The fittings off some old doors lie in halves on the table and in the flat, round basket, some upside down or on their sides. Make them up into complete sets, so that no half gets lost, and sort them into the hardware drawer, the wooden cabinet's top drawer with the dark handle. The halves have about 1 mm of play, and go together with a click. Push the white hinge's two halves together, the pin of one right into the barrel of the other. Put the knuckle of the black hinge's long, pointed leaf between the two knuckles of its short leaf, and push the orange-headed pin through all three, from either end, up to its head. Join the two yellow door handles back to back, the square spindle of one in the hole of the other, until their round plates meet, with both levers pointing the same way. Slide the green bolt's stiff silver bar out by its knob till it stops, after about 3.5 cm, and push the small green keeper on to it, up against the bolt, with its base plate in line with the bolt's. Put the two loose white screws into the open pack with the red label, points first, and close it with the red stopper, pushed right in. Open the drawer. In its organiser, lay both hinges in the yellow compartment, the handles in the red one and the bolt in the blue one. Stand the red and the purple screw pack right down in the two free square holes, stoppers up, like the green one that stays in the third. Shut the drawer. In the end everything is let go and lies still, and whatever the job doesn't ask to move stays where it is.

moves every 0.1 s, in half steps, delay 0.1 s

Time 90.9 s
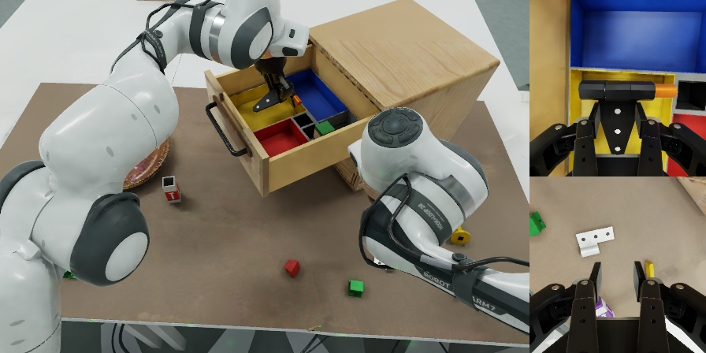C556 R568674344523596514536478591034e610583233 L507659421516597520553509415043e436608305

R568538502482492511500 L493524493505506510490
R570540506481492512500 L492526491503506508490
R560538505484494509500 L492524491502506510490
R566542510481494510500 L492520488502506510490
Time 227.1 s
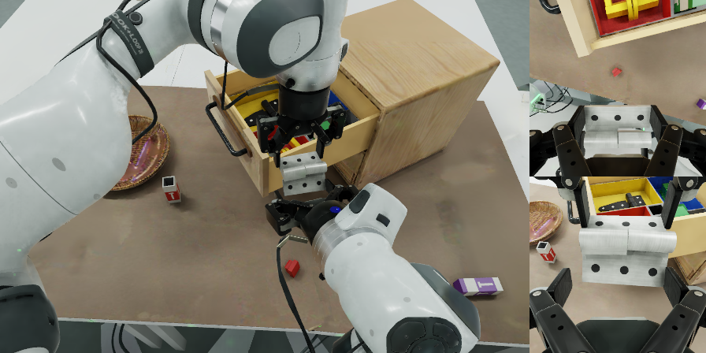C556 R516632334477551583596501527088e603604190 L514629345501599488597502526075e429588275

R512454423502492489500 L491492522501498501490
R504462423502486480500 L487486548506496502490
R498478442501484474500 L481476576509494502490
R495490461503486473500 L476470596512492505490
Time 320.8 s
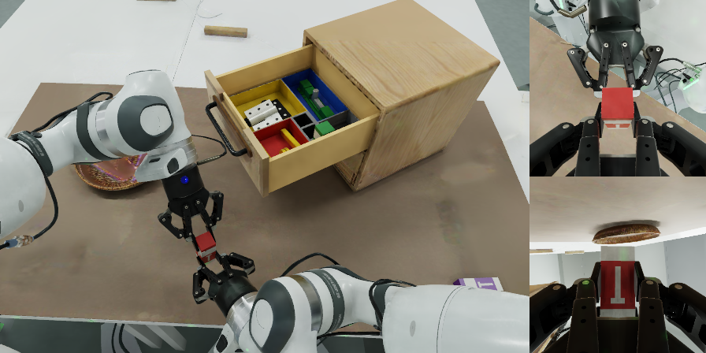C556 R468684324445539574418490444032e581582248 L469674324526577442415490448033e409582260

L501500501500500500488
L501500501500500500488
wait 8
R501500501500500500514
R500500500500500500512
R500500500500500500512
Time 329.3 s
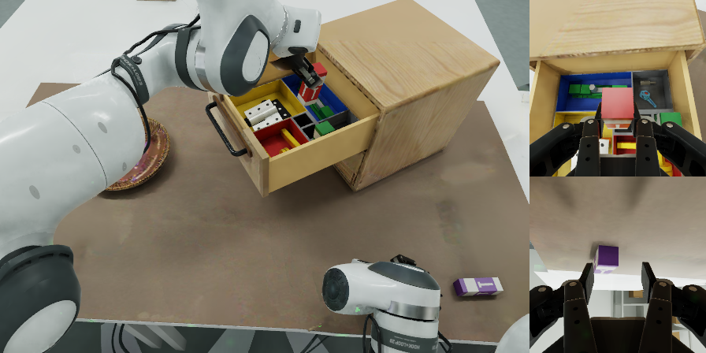C556 R599704315577561520474501597049e602582233 L525632404548579537548512413032e428590281

R556510509505528483500 L492534488
R552508508503524484500 L492528488
R546506509502522486500 L492524488
R540504509503518487500 L494518489
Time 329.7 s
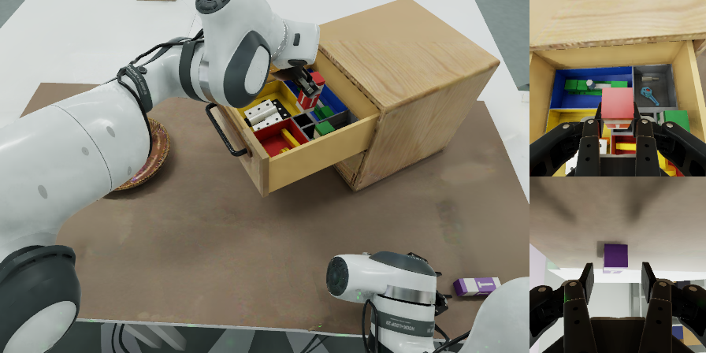C556 R605707316582556513485500599049e596581241 L525637404548580538549512413032e428590281

R536500508502516489500 L494514489
R532498507502514489500 L494514489
R530498505502514489500 L494514489
R530498505504514490500 L495516488
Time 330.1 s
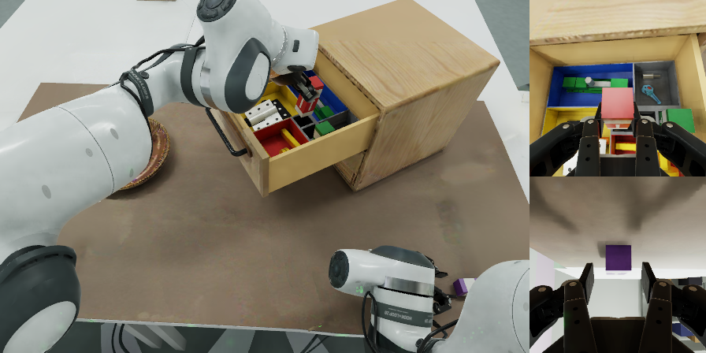C556 R609709316584554509490500599049e594580246 L525640404547580538549512414032e428590281

R527498505504512490500 L496514489
R522496506502510491500 L496510489
R517492505501508493500 L495504490
R514490505501506493500 L495500490
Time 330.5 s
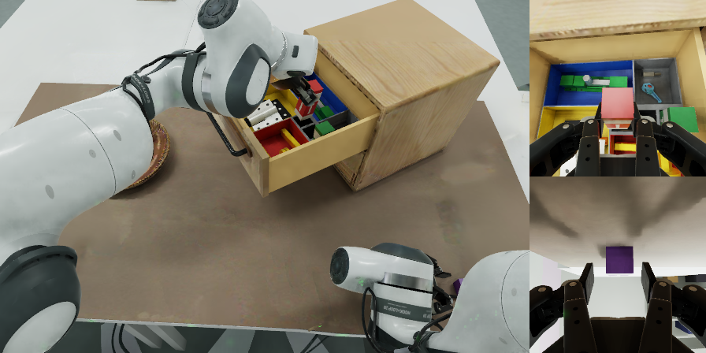C556 R610710316585553506493499600049e592580248 L525642404547580538549512413032e428590281

R514488505501504493500 L495498490
R513488503501504493500 L495498490
R510492504501504496500 L495498490
R506496502 L495498490
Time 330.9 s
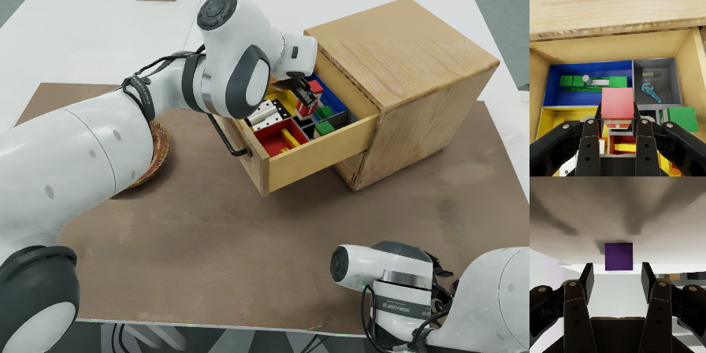C556 R612709317586551505495499600049e592580249 L525642404548579538548512413032e428590280

L495498493
L498498496
hold
hold
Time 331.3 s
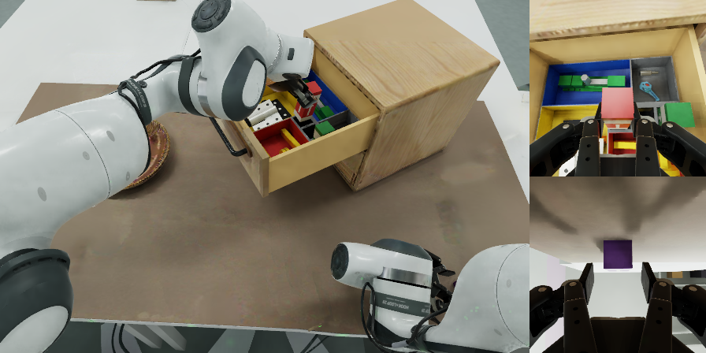C556 R612708317586550504496499600049e591581250 L524642403549579537547512413032e427589279

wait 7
L500504503
L500506503
L500512503500498503490
L500518503
L500520503
L500520503
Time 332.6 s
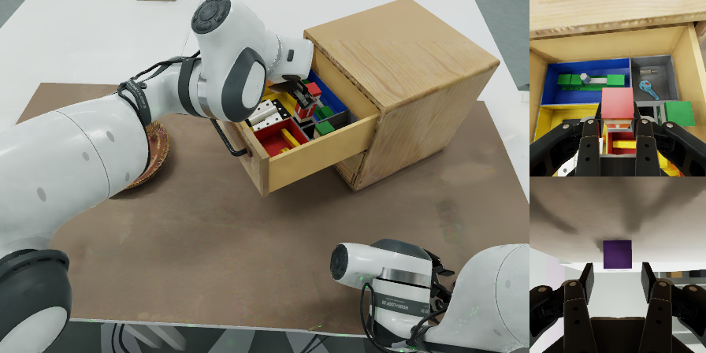C556 R612708317586550505495499600049e591581250 L524643403549579537547512413032e427589279

L503518503
L503514503
L506510502
L509508502
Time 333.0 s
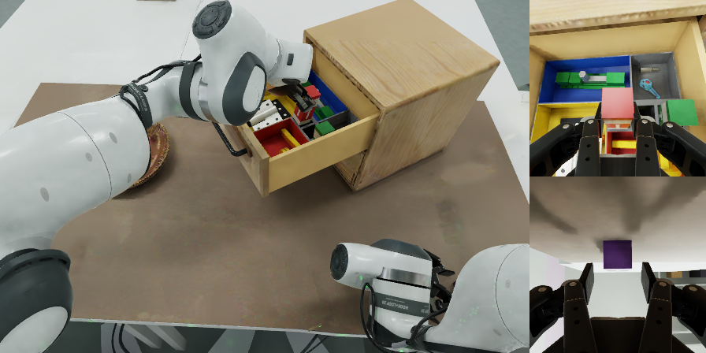C556 R612708317586550505495499600049e591581250 L523644402549579537547512413032e427589279

L513506501
L516508500
L513510501
L511514502
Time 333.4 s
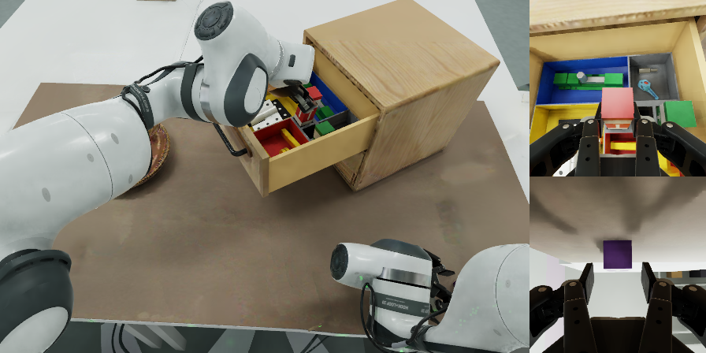C556 R612708317586550505495499600049e591581250 L525645402549579537547512413032e427589279

L509516502
L506516502
L503514503499498499490
L500510503497498495490
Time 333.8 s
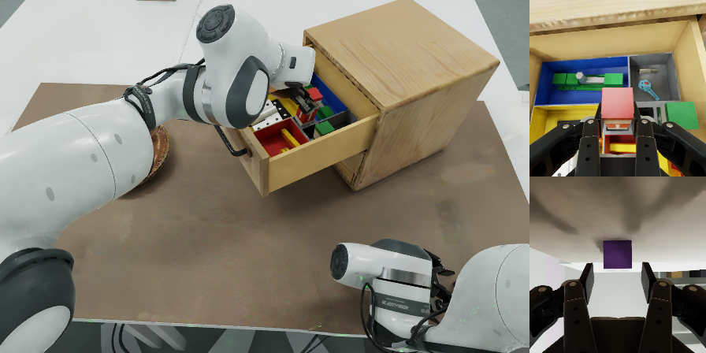C556 R612708317586550505495499600049e591581250 L525646402549579537547512413032e427589280

L495506503496498489490
L492506503496500486490
L489506504496500483490
L487504502496500480490
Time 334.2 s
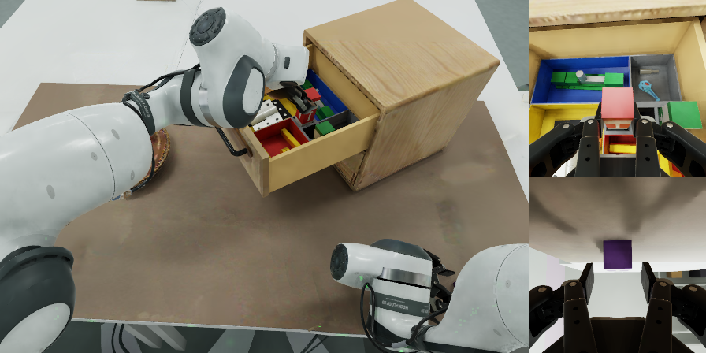C556 R612708317586550505495499600049e591581250 L524647403554576535549506413032e427589280

L489506501498500485490
L490508499498500487490
L491516498501500493490
L494522498
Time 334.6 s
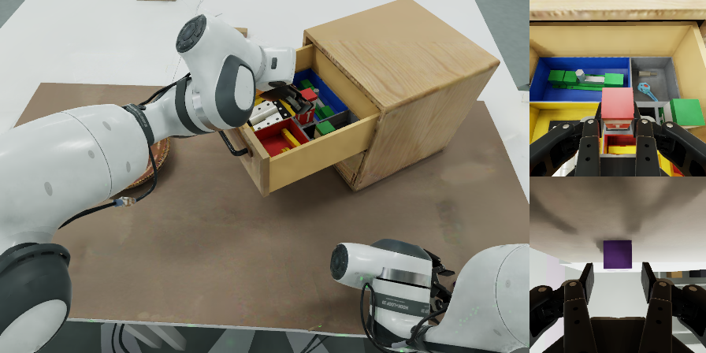C556 R612708317586550505495499600049e591581250 L523648404560573534549500413032e426589280

L496518496
L496518496
L497518497
L497518497
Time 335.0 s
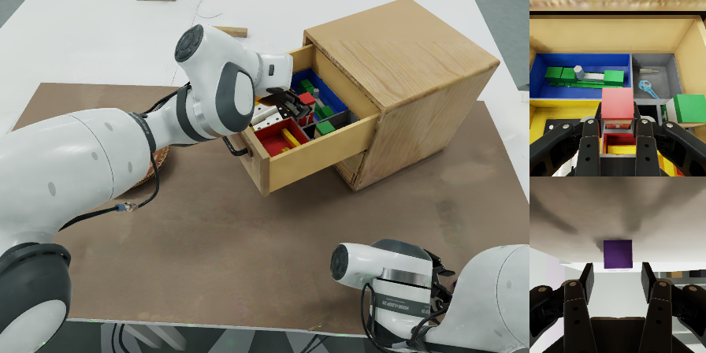C556 R612708317586550505495499600049e591581250 L522651404560572534549501413032e426589280

L499520499
L499522499
L499524499
L497520500
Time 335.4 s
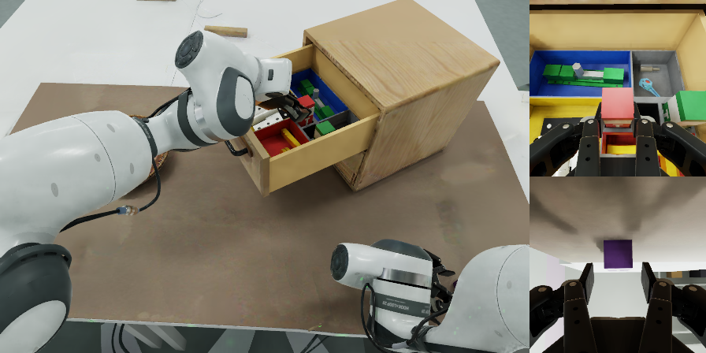C556 R612708317586550505495499600049e591581250 L522653403560572535549501413032e426589280

L499516501
L499512501
L499510501
L499508501
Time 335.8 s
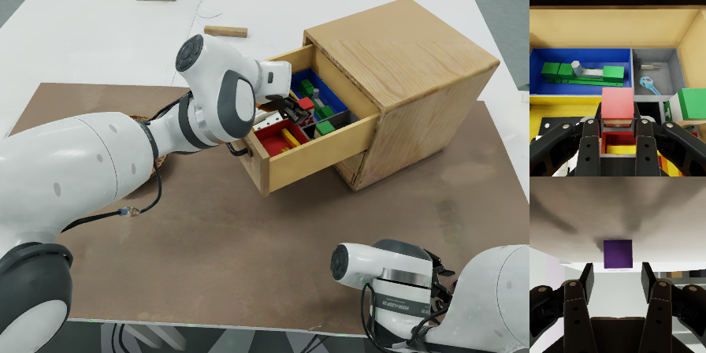C556 R612708317586550505495499600049e591581250 L522654403560572535549501413032e426589280

L499508501
L500508500
L500506500
hold
hold
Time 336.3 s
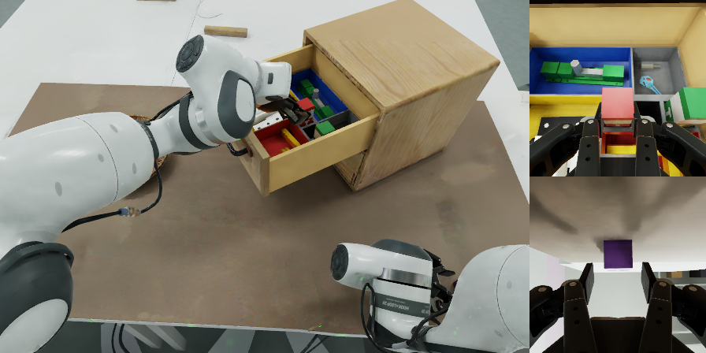C556 R612708317586550505495499600049e591581250 L522655403560572535549501413032e426589281

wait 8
L500504500499502501514
L500504500499502501512
L500504500499500501512
L500500500500500500505
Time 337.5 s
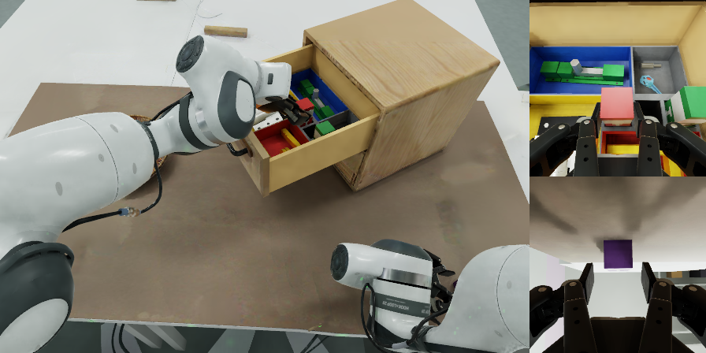C556 R612708317586550505495499600049e591581250 L522656404560572534549501413045e426589281

L501492499
L501486499
L501486499
L501486499
L501488499
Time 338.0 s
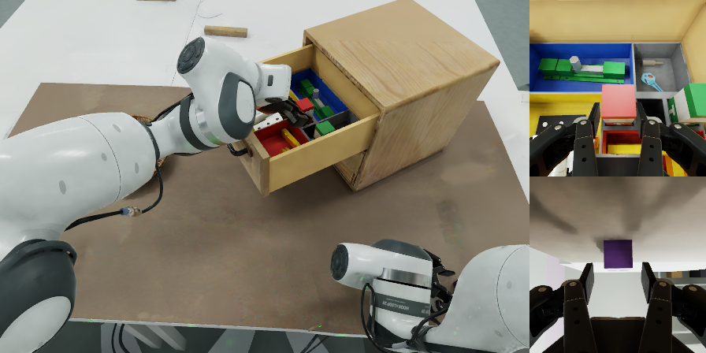C556 R612708317586550505495499600049e591581250 L522656404560572534549501413044e427590281

L503490497
L501494499
L491486492
L479478487
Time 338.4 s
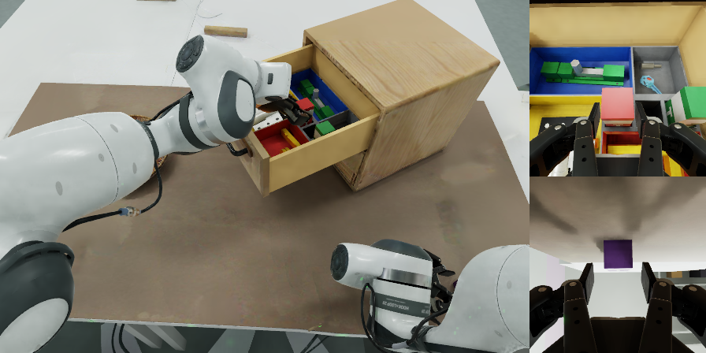C556 R612708317586550505495499600049e591581250 L522655403560572535549502413044e426589280

L460458475
L441442464
L433424452
L431414445495500503500
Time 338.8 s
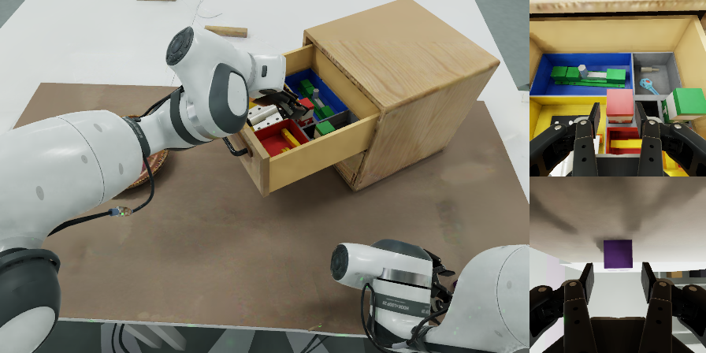C556 R612708317586550505495499600049e591581250 L518646402561570536549502413044e423587276

L449418446495500503500
L466430451493498505500
L480462466493498505500
L486492480493498505500
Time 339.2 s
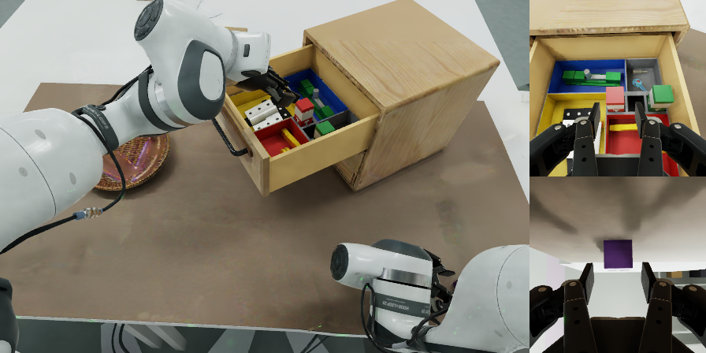C556 R612708317586550505495499600049e591581250 L513632396562570535547503412044e418584269

L488510489493496502500
L488518495493496502500
L490516496495496503500
L490512496495496503500
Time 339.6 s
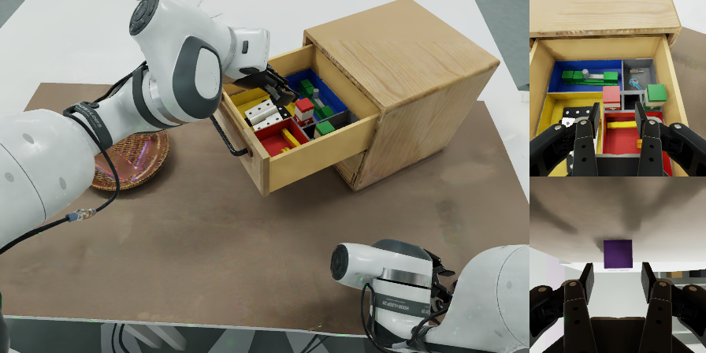C556 R612708317586550505495499600049e591581250 L513632395561571535547502412044e418584267

L491510498496498502500
L494506498
L497502497
hold
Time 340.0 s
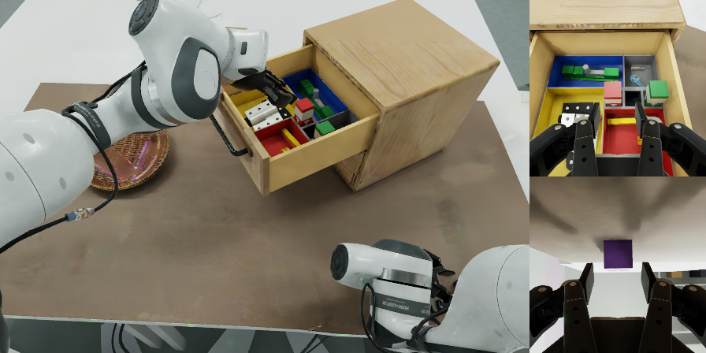C556 R612708317586550505495499600049e591581250 L511633395560572534549501413044e417584267

L503498497
L503498497
hold
hold
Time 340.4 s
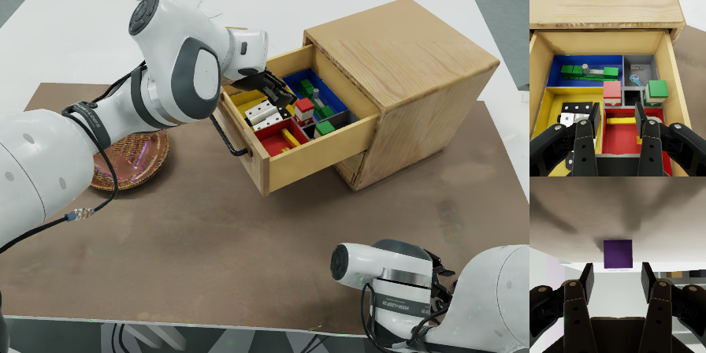C556 R612708317586550505495499600049e591581250 L512633394560572534548501412044e417584267

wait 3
R507504501
R516508500
R531518501
R544526504
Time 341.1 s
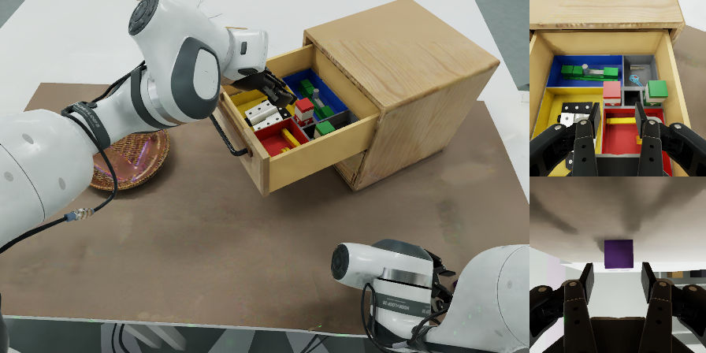C556 R613709317586550504496499600049e592581250 L511633394560572534548501412044e417584267

R547528507
R544528507500500497500
R534524506
R524520506
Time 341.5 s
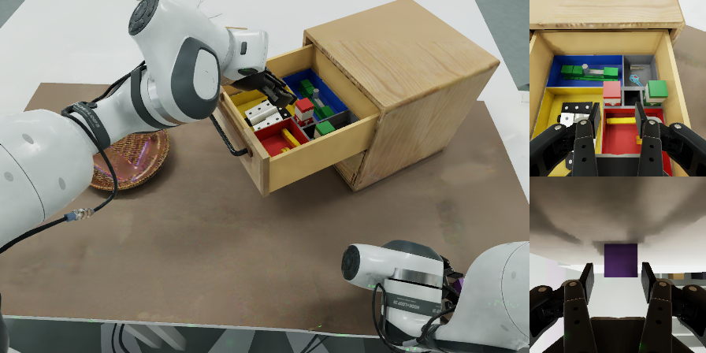C556 R619711317587550503496501600049e592581251 L511633394560572534548501412044e417584267

R516516506504498498495
R510512506506498500495
R507510507504498501491
R507508507504500501495
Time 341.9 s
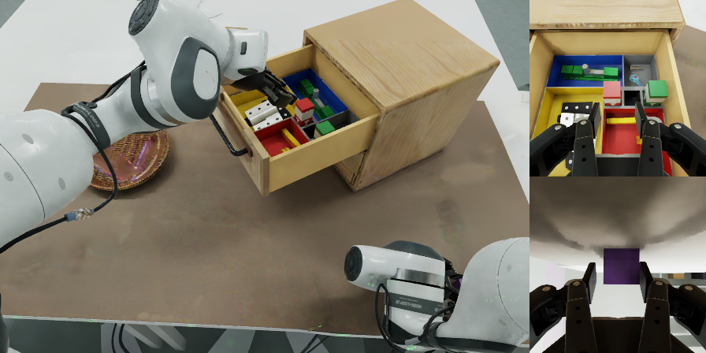C556 R620712317587550503496501600044e591581253 L511633394560572534548501412044e417584267

R507508507
R507506504
R504506504
R501504501
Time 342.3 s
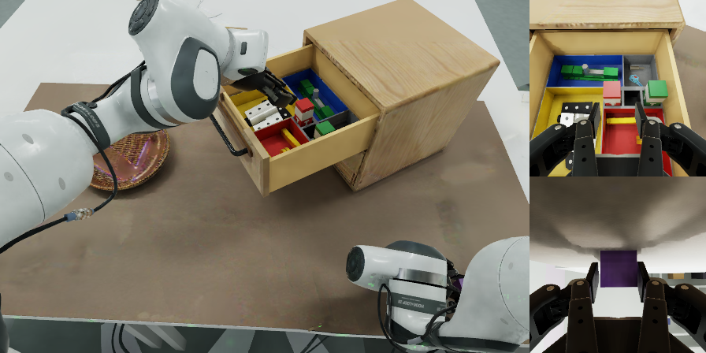C556 R621713317587550504496499600040e591581253 L511633394560572534548501412044e417584267

hold
hold
hold
hold
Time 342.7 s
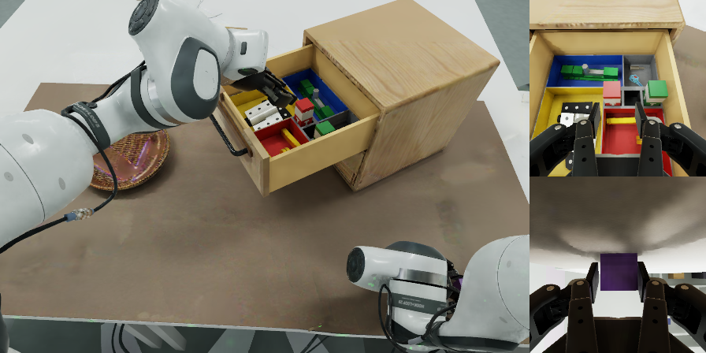C556 R621713317587550504496499600040e591581254 L511633394560572534548501412044e417584267

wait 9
R499498501500498500481
R499498501500498500481
R499498501500498500482
R500498500500500500488
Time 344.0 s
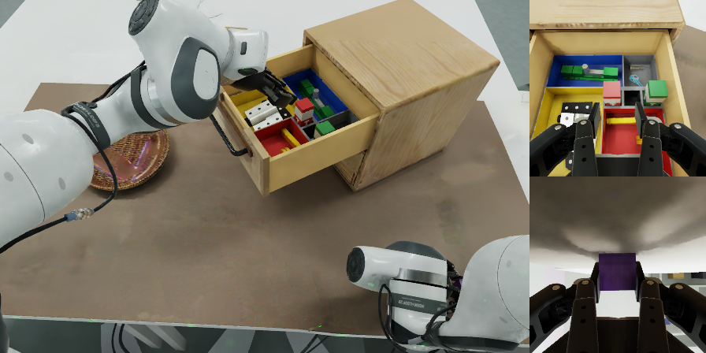C556 R621713317587550504496499600033e591581253 L511633394560572534548501412044e417584267

R500498500500500500488
R500498500500500500488
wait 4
R500486500
R500472500
R500444500
R500418497
R501414493
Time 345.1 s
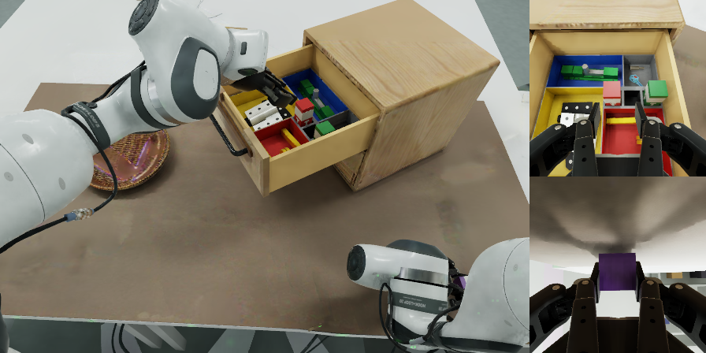C556 R621709319587550505495498600033e593581250 L511633394560572534548501412044e417584267

R498422487
R499446483
R499468480
R501484477
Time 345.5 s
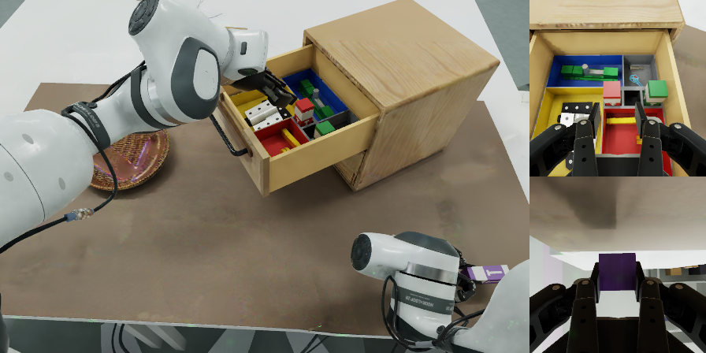C556 R621701320586551506495497600033e597581241 L511633394560572534548501412044e417584267

R500492476494502498490
R501494477496502496490
R500494479496502496490
R499494483
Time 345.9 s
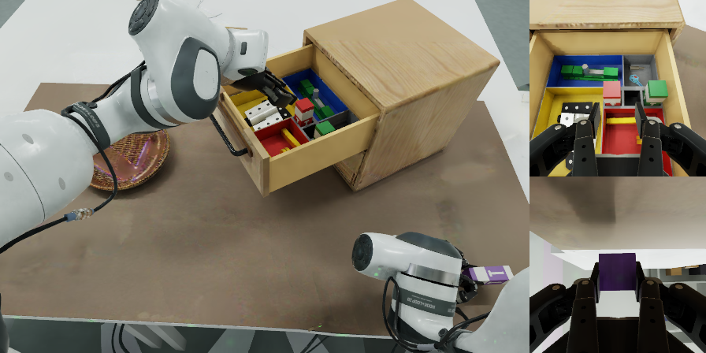C556 R621700319586550505495498600033e598581239 L511633394560572534548501412044e417584267

R498494490
R500496494
hold
hold
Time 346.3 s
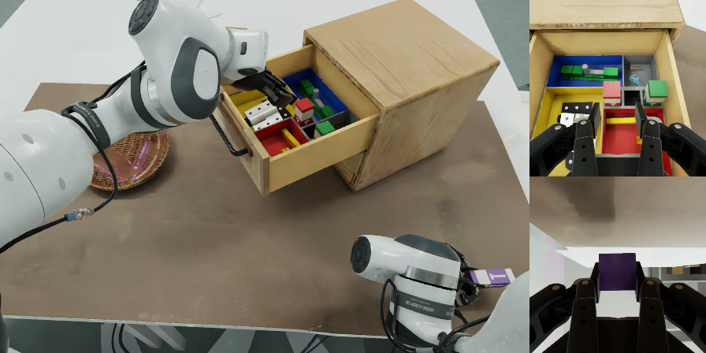C556 R621699317587549505495499600033e598581238 L511633394561572534548501412044e417584267

hold
hold
hold
R489482506506502505490 L494498498496496499500
R479462508510502509490 L490496496494492498500
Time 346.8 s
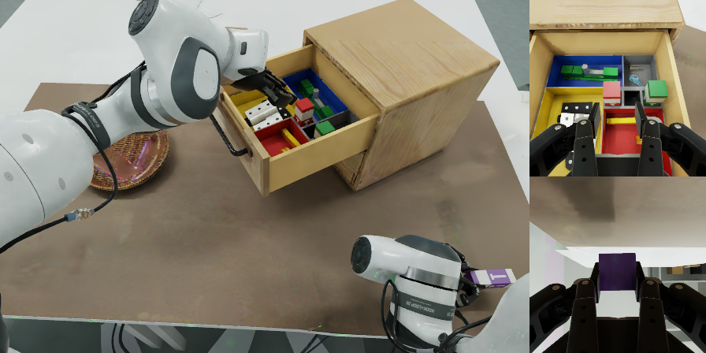C556 R621699317587550504496499600033e599581236 L512633394561572534548501412044e417584267

R463438518518504516490 L483492495490488494500
R452422524522504520490 L477488493487484491500
R444414527525504523490 L473486492485482490500
R457432521519502517490 L477488493488484492500
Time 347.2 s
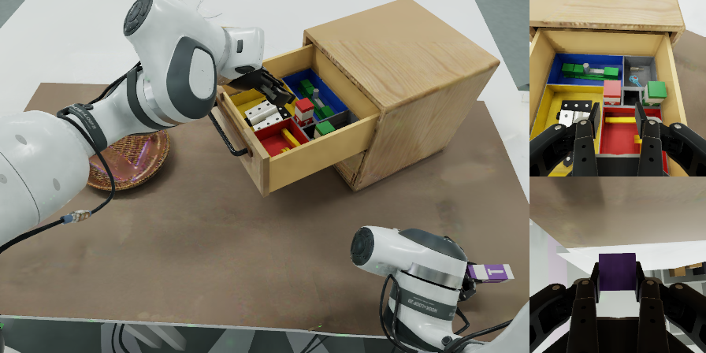C556 R615691319583556507499489599033e603583229 L510631394562571535552496415044e416583266

R455436524519502517490 L478488491487484494500
R452436527518504519490 L478488491485484492500
R443430535520506520490 L477486490484482491500
R454442531515506516490 L480490493485486492500
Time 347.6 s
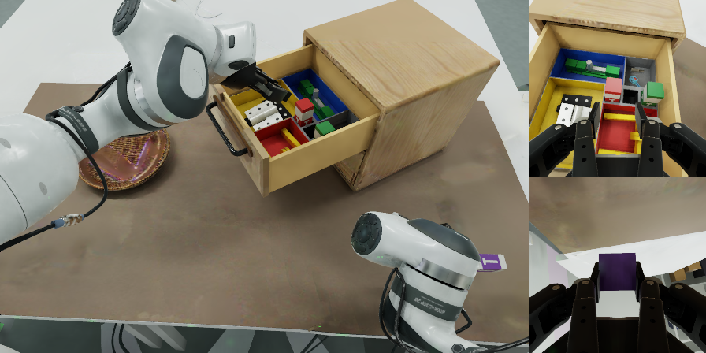C556 R608682322577563512502479598033e608586221 L507629393562570535557490419044e415583264

R451440534515506516490 L478488491485484492500
R448440537517508517490 L478488491484484491500
R440434540520510520490 L475486492484482491500
R451446534516508515490 L480490493485486492500
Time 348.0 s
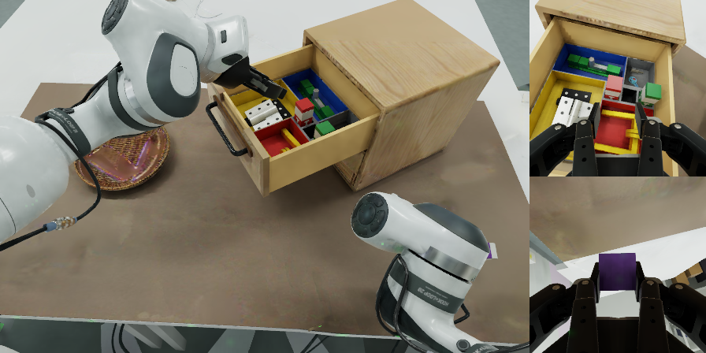C556 R601673326571569516506472596033e610587218 L505627392563569536562484423044e414582262

R450444536518510516490 L478488491485486492500
R446444540518512519490 L477488493484484491500
R438438546521514521490 L475488492484482491500
R449448540517512517490 L478490494487484491500
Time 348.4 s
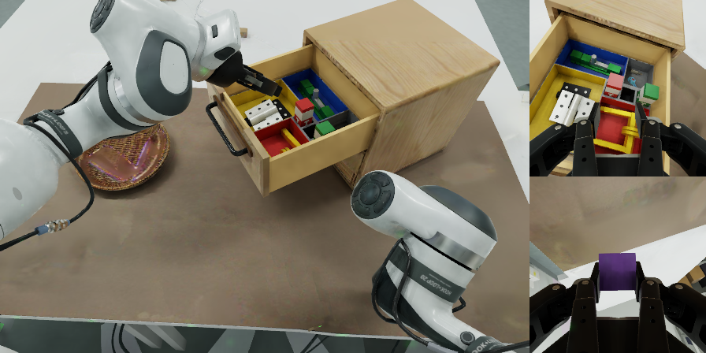C556 R593665330564574519512465593033e610587218 L502626391563569536566477428044e412582260

R446448543517514517490 L478490491487486491500
R443448546518514519490 L478490491484484491500
R434444554518516522490 L475488492484482491500
R445456547515514516490 L478490494485486492500
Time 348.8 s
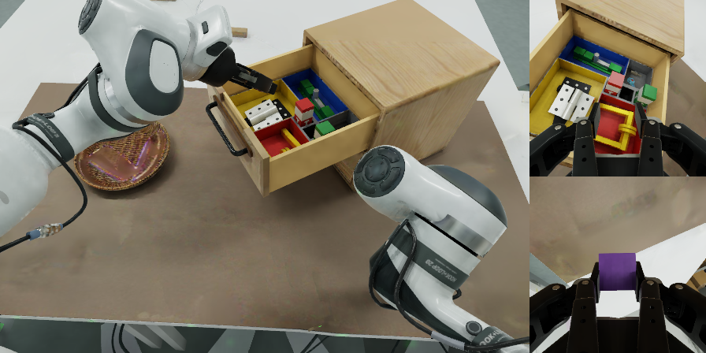C556 R586657334557579523519459589033e610587218 L499624390564568536569471433044e411582258

R441458555514514518490 L477492493485486492500
R437458559514516520490 L475492492484484491500
R428450567515518522490 L473492492482482490500
R440460562514514518490 L478494491485486492500
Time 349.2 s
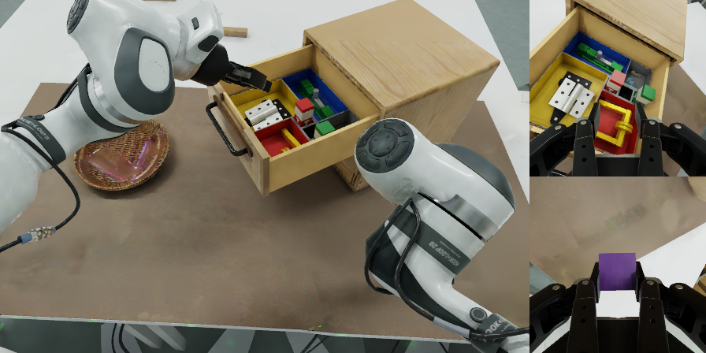C556 R579649338550582526528456586033e609586220 L496623390565567537571465439044e410582256

R436460566512514519490 L477494490487486491500
R432460571513516522490 L475496492485486490500
R424454577516518525490 L473496492484484491500
R438464570514514520490 L477498493485486492500
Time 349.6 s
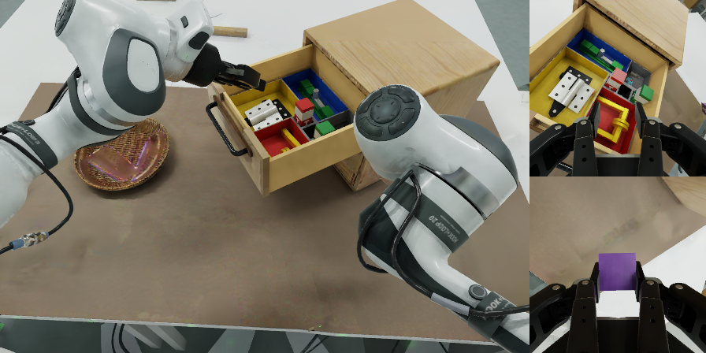C556 R571642343543586528537455581033e607585224 L493622389565566537573459445044e409582254

R436464572513516522490 L475498492485486492500
R432464576513516522490 L475500492484484491500
R426458584514518526490 L473502492482482490500
R439466575511516521490 L477502493485486492500
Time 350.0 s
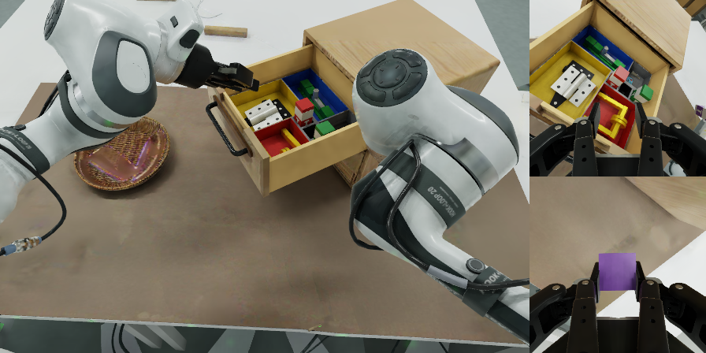C556 R563636349535588531545455577033e604583228 L490622388566565537574453452044e407582252

R438468579510516522490 L478502491487486491500
R434466583511518523490 L477504490485486490500
R428460591512518526490 L474506490482484490500
R444470581510516522490 L477504493485486492500
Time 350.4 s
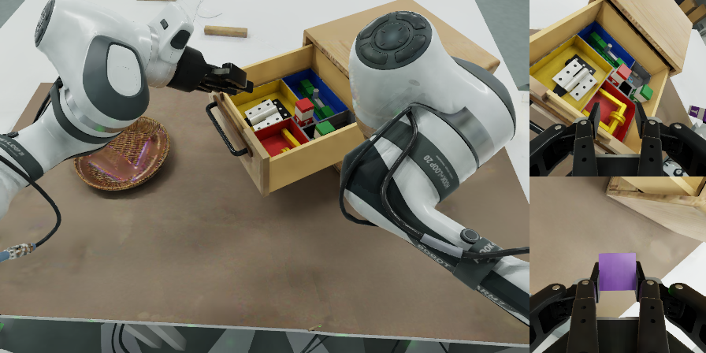C556 R554629355527590534554457572033e601582232 L488623387567565537574447459044e406582250

R443470586509518524490 L477506493485486492500
R440470591507518525490 L477506493485486490500
R432466600510520528490 L477510493484484488500
R445474590507518522490 L480508496487486491500
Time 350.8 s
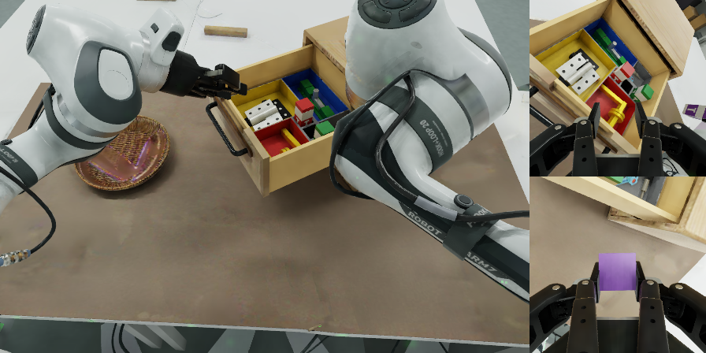C556 R546623361518592536563461568033e598581238 L485625386567564537574442466044e405582248

R443478594507518522490 L480508496485486492500
R439478599507518525490 L480508496485484492500
R434474607507520528490 L478510494485482490500
R448482595507518522490 L481506497487486491500
